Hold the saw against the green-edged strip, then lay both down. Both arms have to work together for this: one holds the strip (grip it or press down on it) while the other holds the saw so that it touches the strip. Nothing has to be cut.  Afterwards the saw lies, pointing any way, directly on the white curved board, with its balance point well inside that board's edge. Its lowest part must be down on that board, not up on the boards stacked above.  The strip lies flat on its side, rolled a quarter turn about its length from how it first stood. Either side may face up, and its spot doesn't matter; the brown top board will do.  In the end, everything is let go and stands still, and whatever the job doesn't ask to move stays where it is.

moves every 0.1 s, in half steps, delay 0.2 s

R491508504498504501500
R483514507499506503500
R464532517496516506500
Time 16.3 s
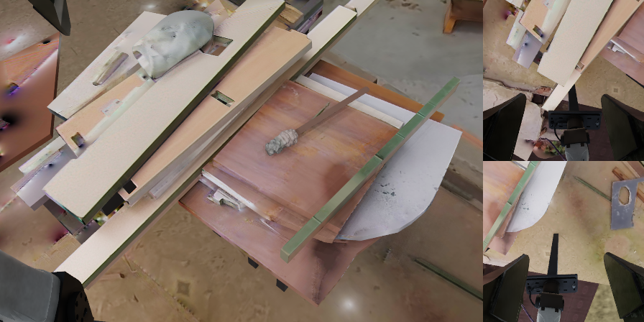C554 R587561332507586550599498489087 L440562346504588548599501489087

R448542525496522506500
R459528521499522503500
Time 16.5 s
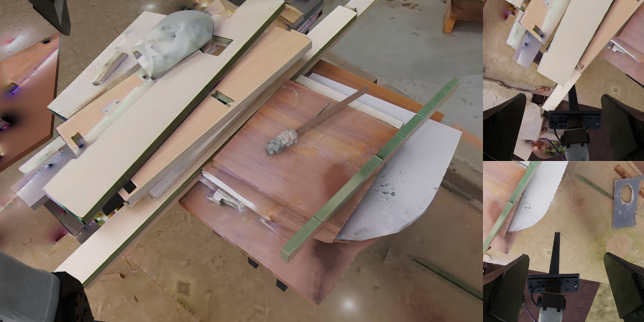C554 R585563332506587548599500488087 L440562346504588548599501489087

R462528524501528502492
R461530526501534504492
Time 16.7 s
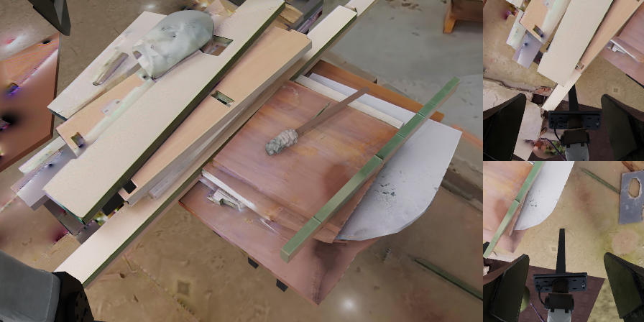C554 R580567334505589545599501487087 L440562346504588548599501489087

R448542532500536504495
R442548534498536505500
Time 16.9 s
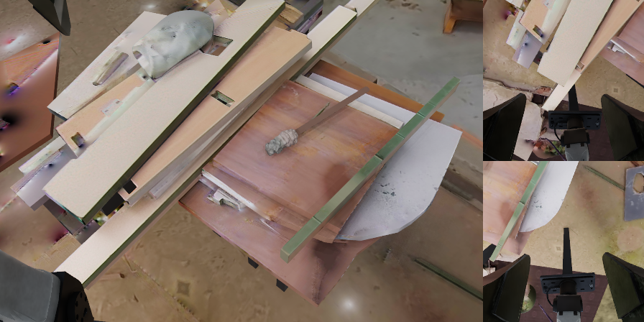C554 R577570335506590544598502482082 L440562346504588548599501489087

R444550537498540505500
R446554539496540506500
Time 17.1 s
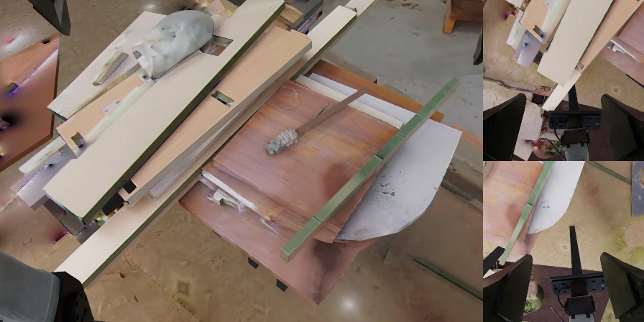C554 R571573337507591542597503476080 L440562346504588548599501489087

R445556539496542506492
R445556539496542506492
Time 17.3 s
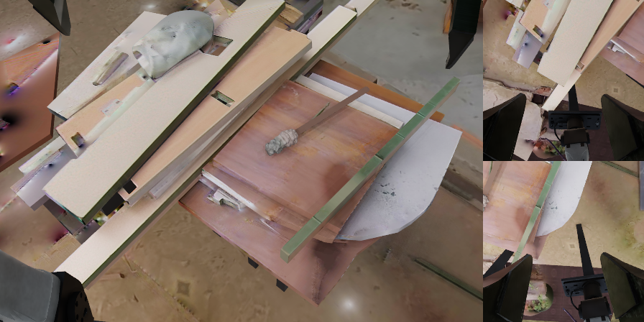C554 R566577339508591540595505470080 L440562346504588548599501489087

R444556537496540506495
R443556536495540504500
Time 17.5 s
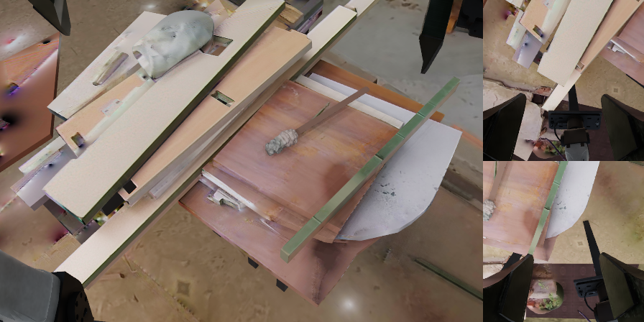C554 R561582342509593537593506463074 L440562346504588548599501489087

R443556536493540505500
R441558534493538505500
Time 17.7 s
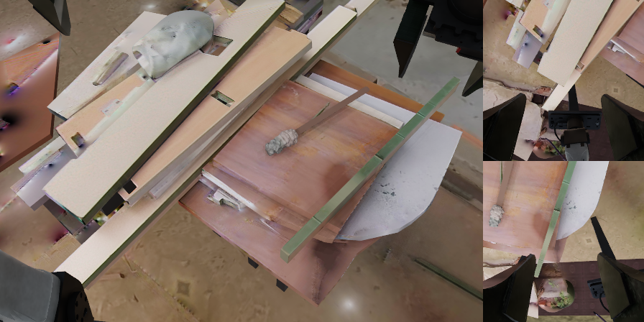C554 R555586344510593534589507456072 L440562346504588548599501489087

R441556534493538505492
R439552535496538506492
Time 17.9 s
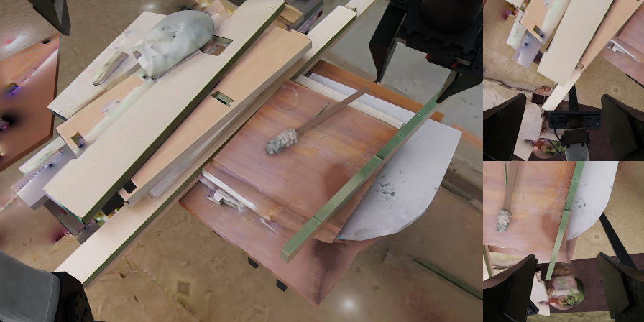C554 R550591346510595531586507449072 L440562346504588548599501489087

R439548537498538505495
R436544540500538504500
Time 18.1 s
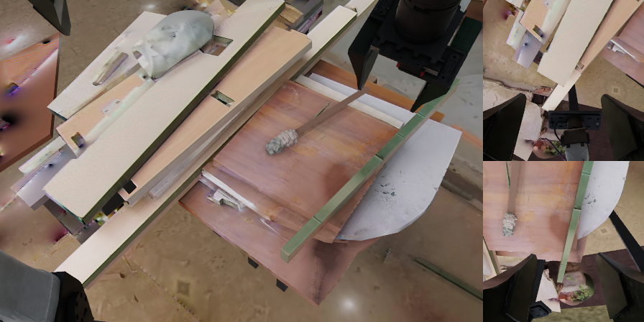C554 R545596348511596526581506442067 L440562346504588548599501489087

R435542543500538504500
R436542540500536504500
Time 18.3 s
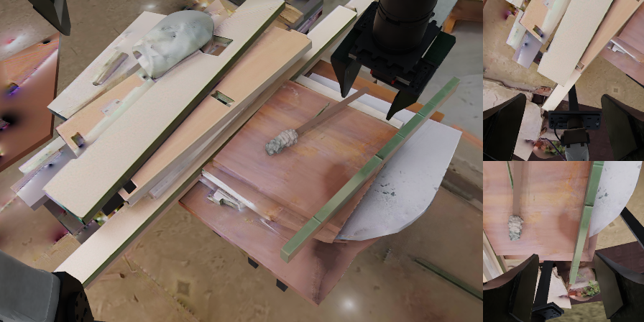C554 R540601350511597523577506436064 L440562346504588548599501489087

R438544540498536505493
R441546534498534505493
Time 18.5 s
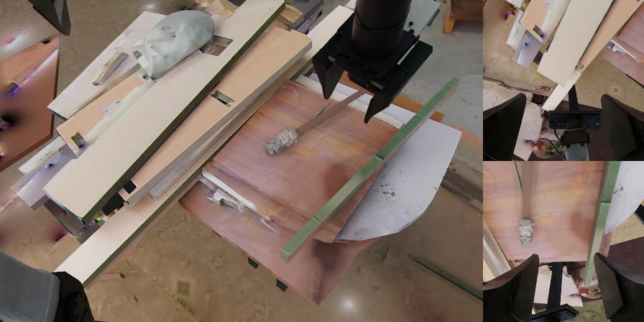C554 R536604352511597521573507432064 L440562346504588548599501489087

R449538529498528505500
R453536523498524505500
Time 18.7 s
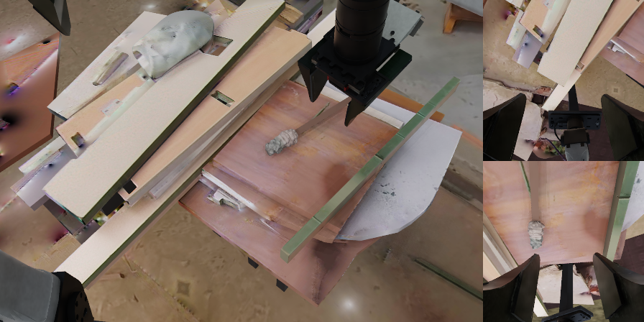C554 R530610356511598519566507425060 L440562346504588548599501489087

R459528521498520505500
R460526518498518505500
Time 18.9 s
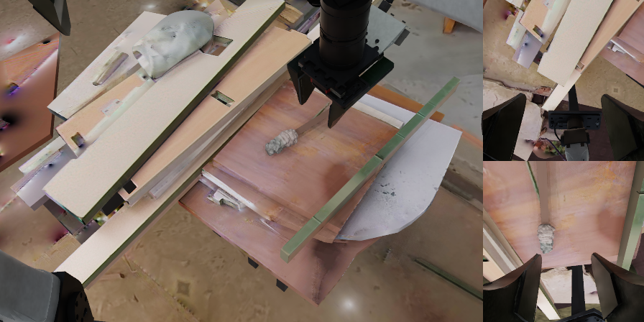C554 R526613358511598518561507421058 L440562346504588548599501489087

R466520511497514503500
R473520507497510503500
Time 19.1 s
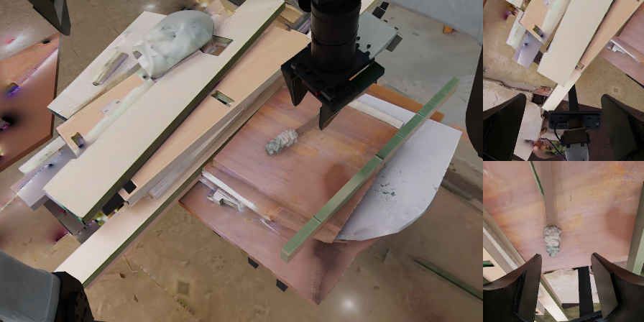C554 R523616360512598517558507419058 L440562346504588548599501489087

R478518504497508503500
R480518504496506501500
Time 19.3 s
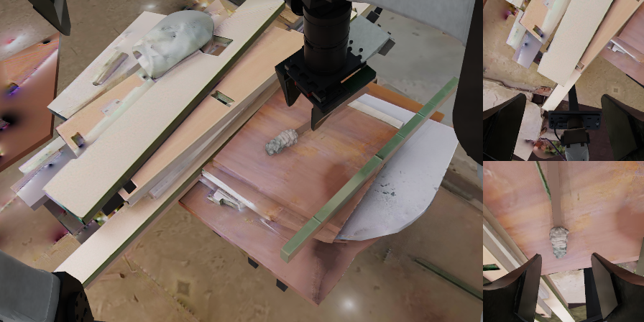C554 R521618361511598517555508417058 L440562346504588548599501489087

R482520503
R481518501
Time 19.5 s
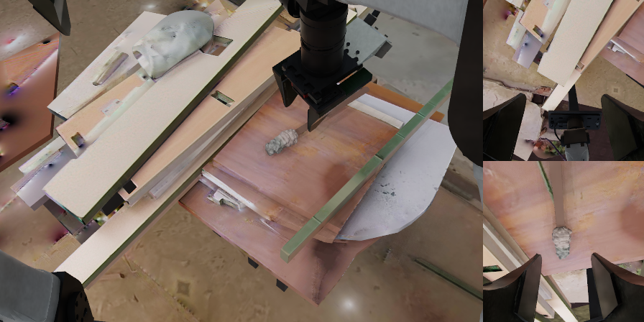C554 R520618361511598517554508416058 L440562346504588548599501489087

R481516501
R481516501
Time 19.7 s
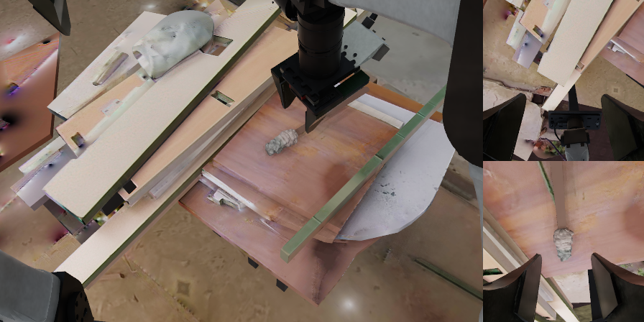C554 R520620362511598516553508416058 L440562346504588548599501489087

R486512501
R487510501
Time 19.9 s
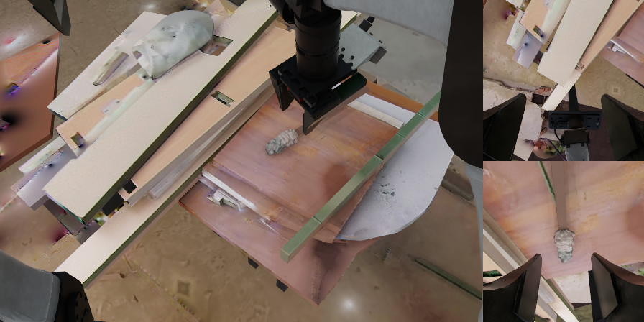C554 R519621362511598516553508416058 L440562346504588548599501489087

R490508497
R490506497
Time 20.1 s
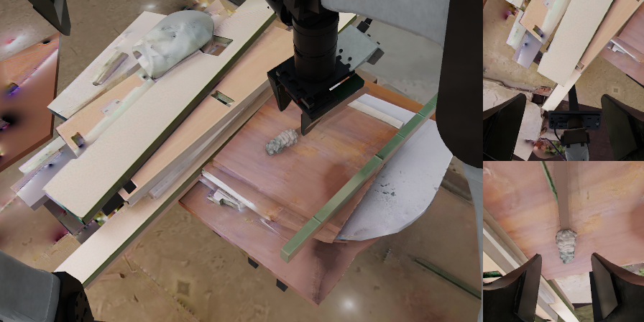C554 R518622362511598516553508416058 L440562346504588548599501489087

R492506497
R492506497
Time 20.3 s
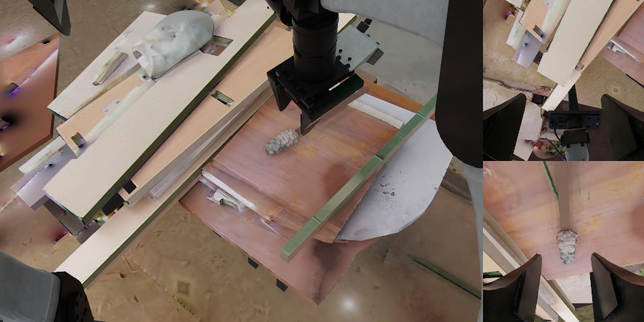C554 R518622362511598516553508416058 L440562346504588548599501489087

R491506495
R491506495
R492506497
R492506497
R491506495
R491506495
R492506497
R491506495
R492506497
R492506497
R492506497
R491506495
R491506495
R493504494
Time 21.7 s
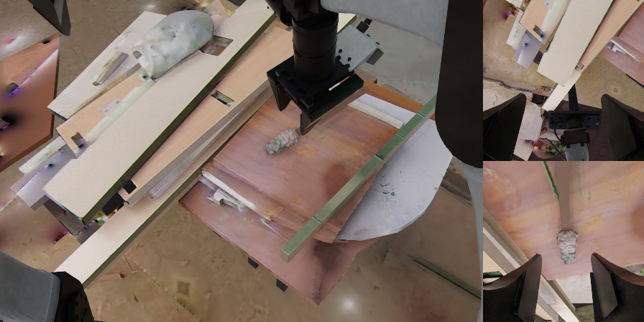C554 R518622363511598517553508416058 L440562346504588548599501489087

R494502496
R496502495
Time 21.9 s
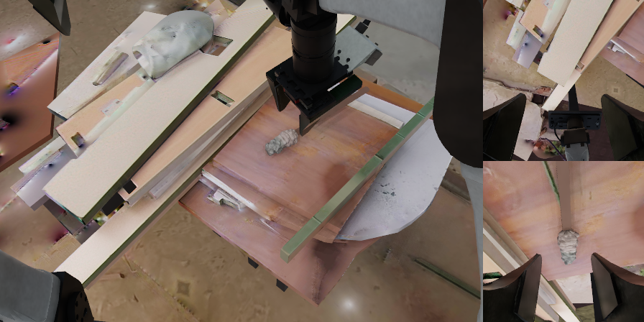C554 R518622363511598516553508416058 L440562346504588548599501489087

R496502495
R495502493
R495502493
R496502495
R487506490
R479512485496498500500
R476522484496496500500
R476534482
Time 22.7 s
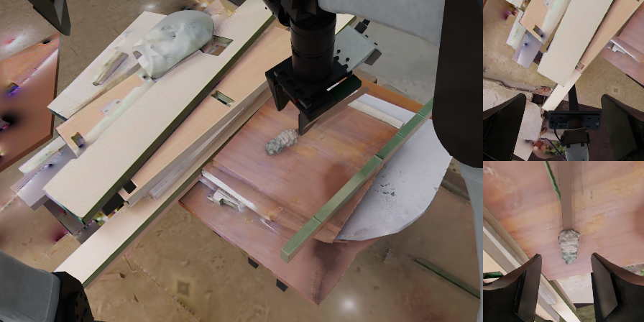C554 R517622363511598517553509416058 L440562346504588548599501489087

R488548486
R496560484493500499500
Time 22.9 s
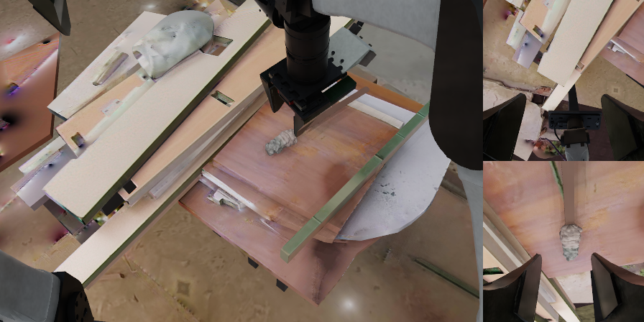C554 R515623362510598518554509417058 L440562346504588548599501489087

R501564487493500499500
R500562489
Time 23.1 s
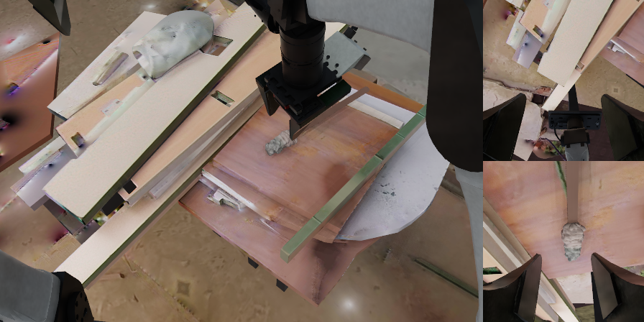C554 R514625362510598518555510417058 L440562346504588548599501489087

R499560492
R499556492
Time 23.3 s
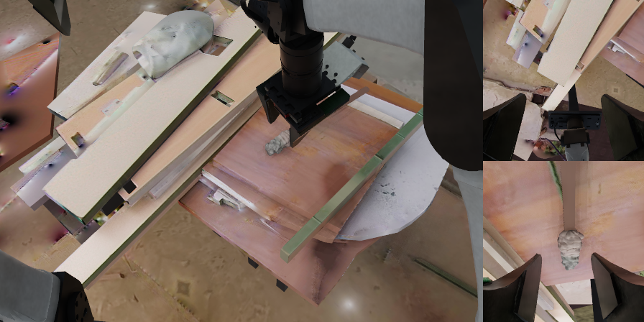C554 R514629361510598517555509417058 L440562346504588548599501489087

R499544492
R500540489
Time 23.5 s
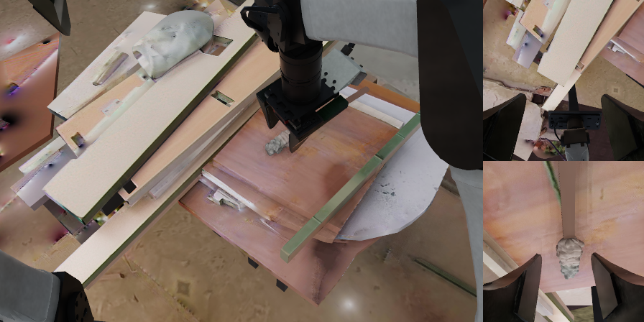C554 R514632361510598517555509417058 L440562346504588548599501489087

R501542487
R501546487
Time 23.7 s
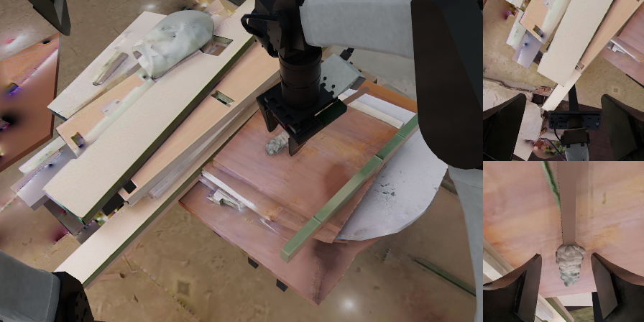C554 R514634361510598517555509417058 L440562346504588548599501489087

R501546487
R501546487
R501534487
R501522487
R501522487495500498460
R501524487495500498460
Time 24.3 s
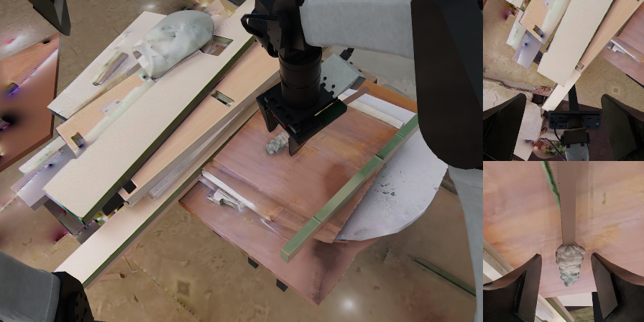C554 R514634361510598517555509417058 L440562346504588548599501489087

R503522486495500498460
R504522483492500497472
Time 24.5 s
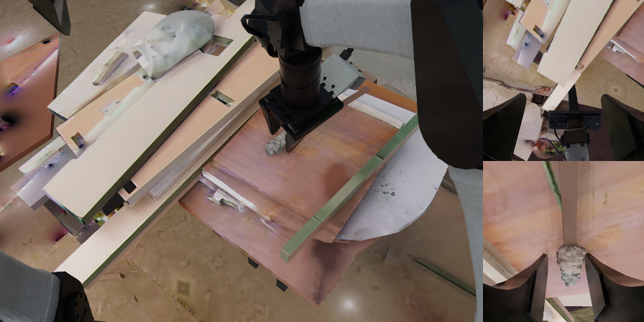C554 R514634362509598518555510417036 L440562346504588548599501489087

R504522483492500497472
R504522483492500497472
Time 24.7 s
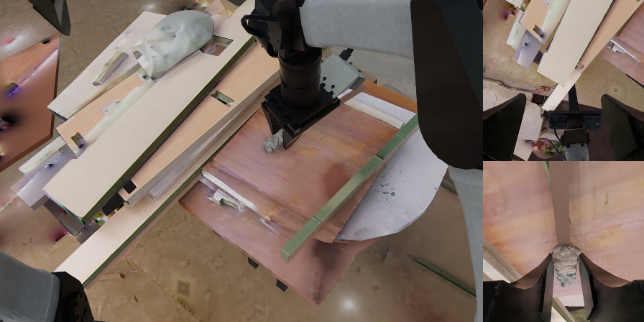C554 R514634362509598518555510417028 L440562346504588548599501489087

R504522483492500497490
R504522483492500497490
R504520483492500497490
R503520486493500499490
R503520486493500499490
R503520486495500498490
R503520486493500499490
R502520484492500497490
R505506485492500497490 L510506498500502500500
R505494485493500499490 L520512496500504500500
R506464487 L540524493498508501500
R506434487 L558528488500512500500
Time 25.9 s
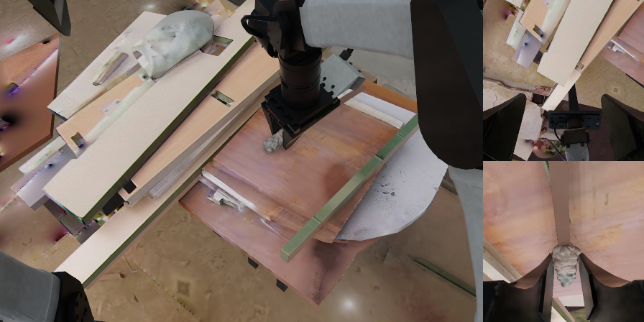C554 R514634362509598518555510417028 L440562346504588547599501489087

R507424486 L553520487504510499500
R518406491497496499490 L556520489506508498493
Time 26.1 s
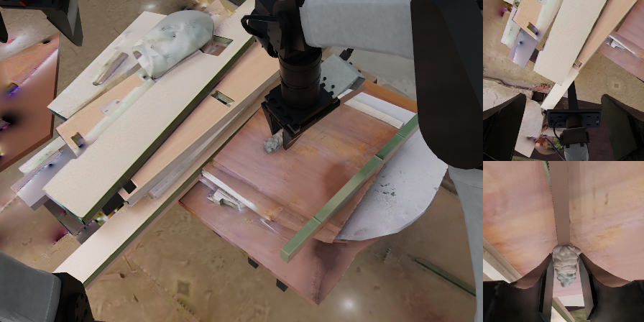C554 R514634361510598517555509417028 L444566346506590544599501485087

R531398486497492499490 L561524491506508498493
R540386482496486500490 L572532491504512499500
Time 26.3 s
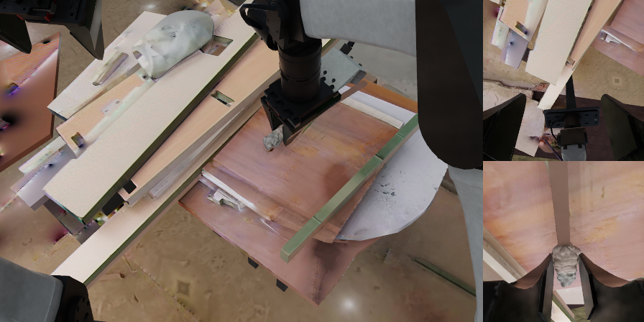C554 R514630361510598516555508417028 L449569344508590542598500480086

R555394482499476503490 L574534490504512499500
R575404483500470504490 L572534493504510499500
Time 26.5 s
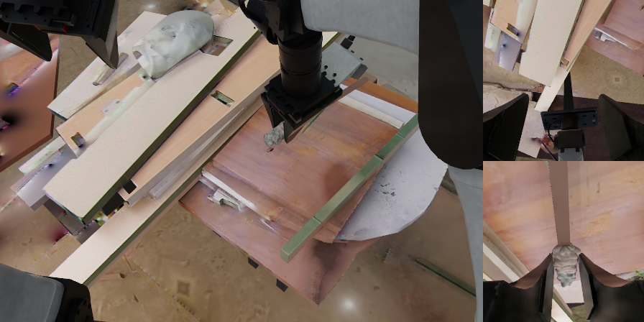C554 R514628360510598514557506418028 L454572343510591541597500476081

R587418480500464504490 L572534493506510498500
R588436473499460503490 L572532493505510496493
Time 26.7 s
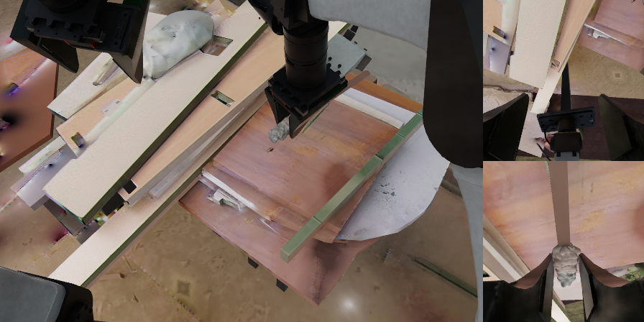C554 R516625360510599513560505420028 L459575342512591539596500472081

R585448470497456503490 L572534493505510496493
R579454471498456505490 L574532492505510496500
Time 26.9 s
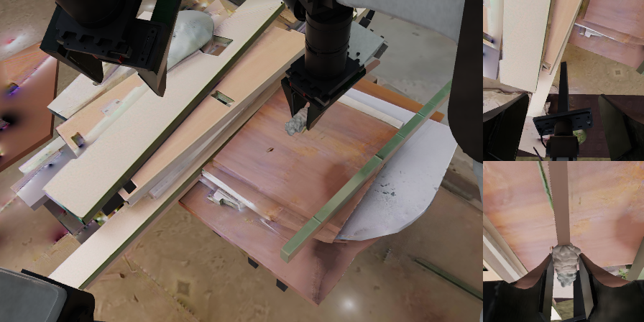C554 R523621360507599514566505425028 L466580340514592537594500466080

R578450480501454508490 L576534491503510497500
R578448484505454507490 L577538493503510497500
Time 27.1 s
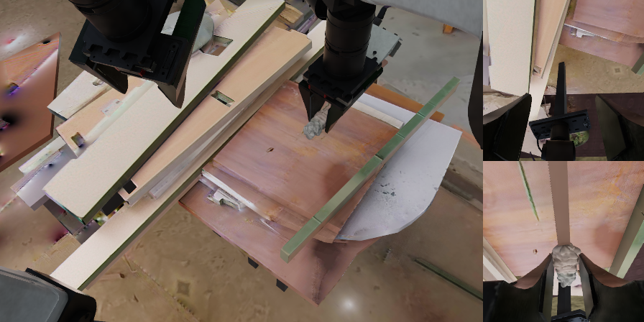C554 R530621358506599510572503431028 L472583339516592536592499461074

R575446487507454508490 L576542496501510497500
R573448488507454508490 L578550497499510498493
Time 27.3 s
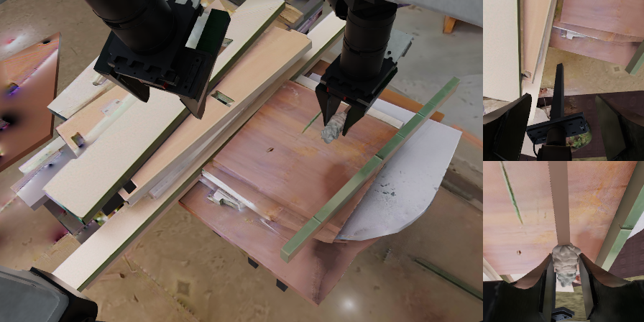C554 R536621356505600508578501438028 L478585337518592536590499457074

R573450488507454508490 L580552496497510499493
R575454487507454508490 L580550496497512499500
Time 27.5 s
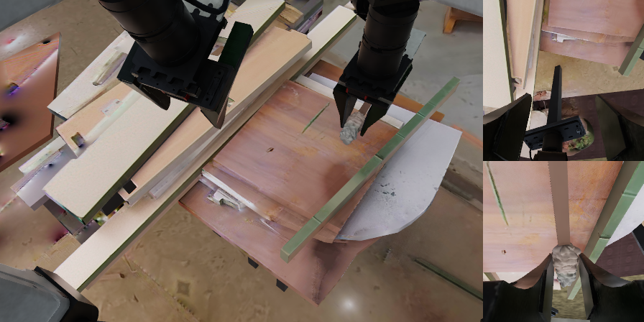C554 R542620355503600507584501445028 L484589336520592534588499453073

R578460484507454508490 L580550496497512499500
R579466483507454508490 L579550494497512499500
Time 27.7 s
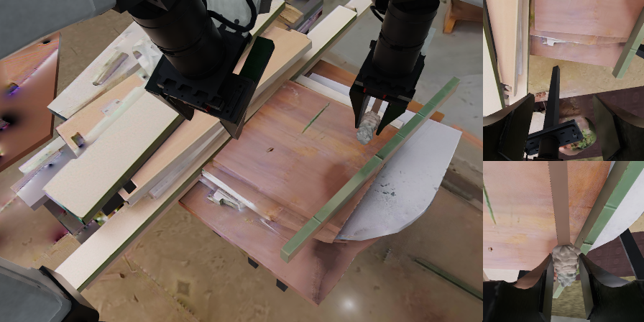C554 R547620355501600506588502453028 L490593335521592532586498449067

R579470483507456508490 L581552492497512497500
R572472486509460507490 L582552491497514497493
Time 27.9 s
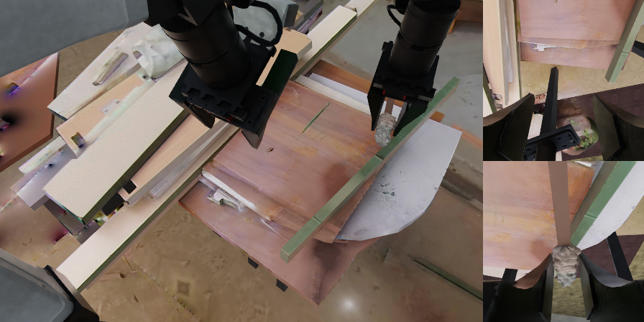C554 R554620354498600504592503461028 L497596334523593530583498445067

R565476489511462506490 L582552491497514497493
R559478492510466504490 L582552489497514497495
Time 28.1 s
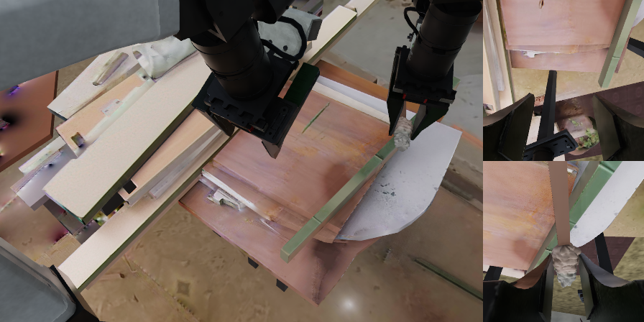C554 R560621352496600502595504469028 L502600333524593528581497441066

R554478496510468504490 L583552486497514497500
R549476500512472504490 L583548486496512495500
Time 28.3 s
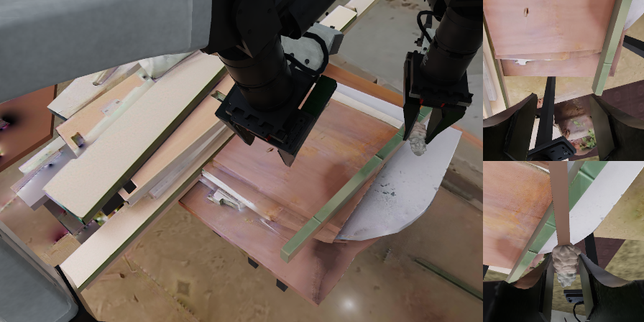C554 R565623351495600501597505477028 L508605332525593527578497438061

R540478499510478504490 L572540491496510495500
R531480496510482503490 L567532495498508494500
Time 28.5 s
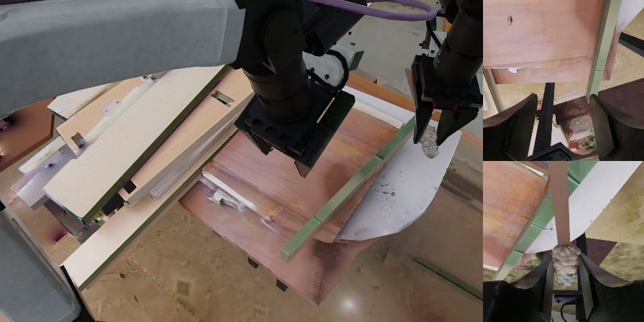C554 R569623350494600501598506483028 L513609331525594525575497434060

R523478499510486503490 L563520496499508492500
R517478500508490503490 L563512496499508492500
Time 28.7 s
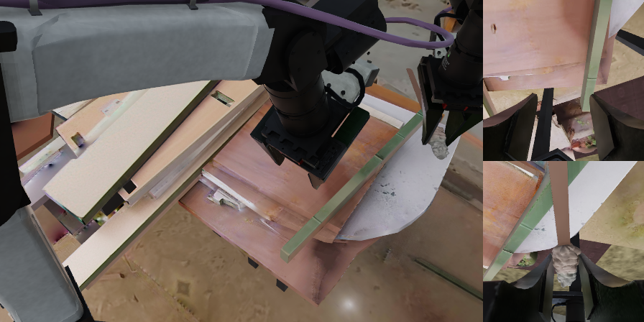C554 R572624350494600501599507488028 L517614330524594523574497432060

R516474502508492503490 L552506496499506492500
R512474502508496503490 L546506497499504492500
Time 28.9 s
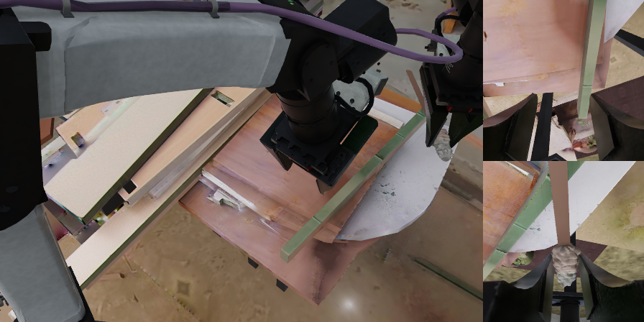C554 R573624349493600501599507491028 L520616330525594522572497431060

R510474503508496503490 L537508496499502492500
R507474501507498501490 L537510496497500493500
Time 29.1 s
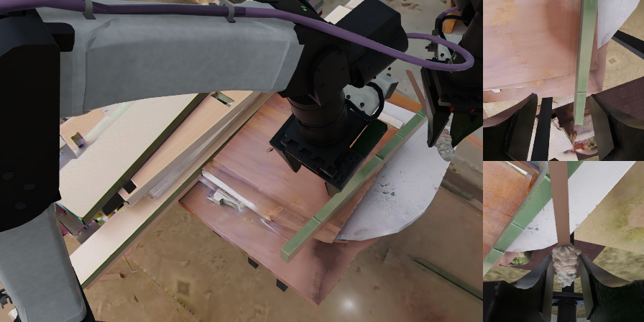C554 R573624349493600501599507492028 L523618330526594522571497430060

R507474501507498501490 L535512495498500494500
R507474501507498501490 L530512494
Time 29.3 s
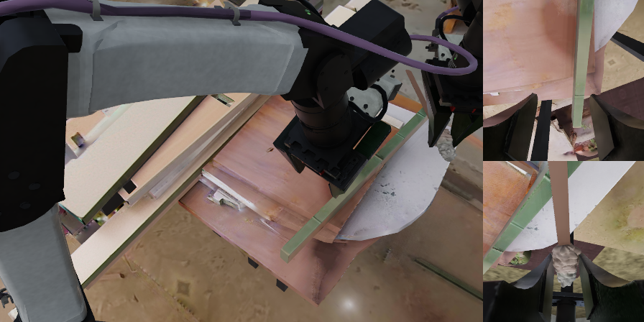C554 R574624349493600501599507493028 L524618330527594522571497429060

R507474501507498501490 L529512493
R507474501507500501490 L530510494
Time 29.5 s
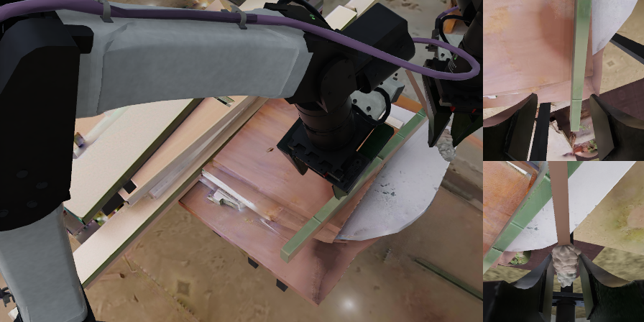C554 R574624349493600501599507493028 L526620330527594522571496429060

R507474501507500501490 L526508496
R507474501507500501490 L520506496
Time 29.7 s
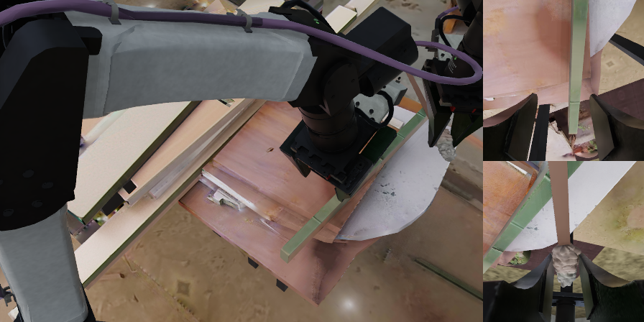C554 R574624349493600501599507493028 L527620329527594522571496429060

R507474501507500501490 L518502497
R507474501507500501490 L516500498
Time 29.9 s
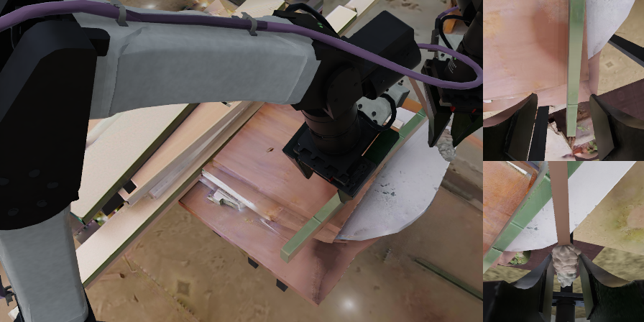C554 R574624349493600501599507493028 L527621329527594522571496429060

R507474501507500501490 L516500498
R505476502507498501490 L516500496
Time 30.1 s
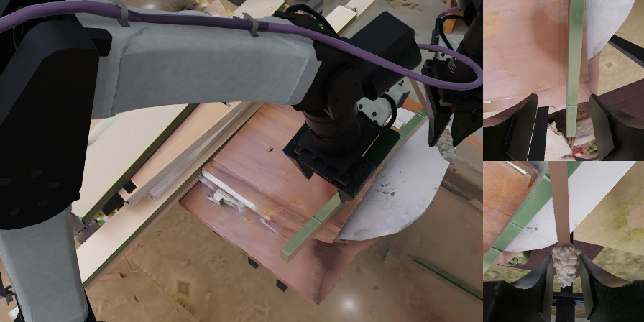C554 R574624349492600501599508493028 L528621329528594522571496429060

R501478502507498501490 L516500496
R499480503 L516500496
